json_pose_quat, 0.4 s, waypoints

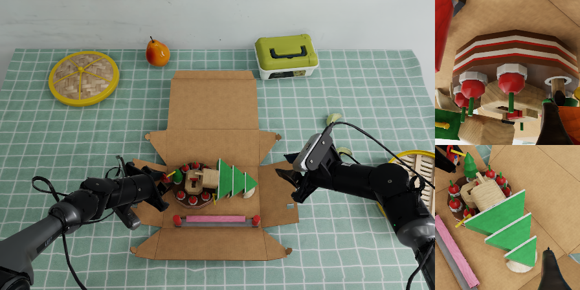R 301 -154 196, 46 64 -62, 81 -59 -1, 35. L 315 125 72, 46 -51 -73, 75 67 0, 30. Camera 0 -3 851, 47 0 -88, 0 -100 0
{"right": {"position": [0.301, -0.154, 0.196], "rotation": [0.200, -0.803, -0.408, -0.386], "gripper": 0.035}, "left": {"position": [0.315, 0.125, 0.072], "rotation": [0.335, 0.380, 0.849, -0.149], "gripper": 0.030}}

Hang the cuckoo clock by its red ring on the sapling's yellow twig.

{"right": {"rotation": [0.200, -0.806, -0.403, -0.384]}, "left": {"position": [0.321, 0.119, 0.071], "rotation": [0.335, 0.377, 0.850, -0.152], "gripper": 0.024}}
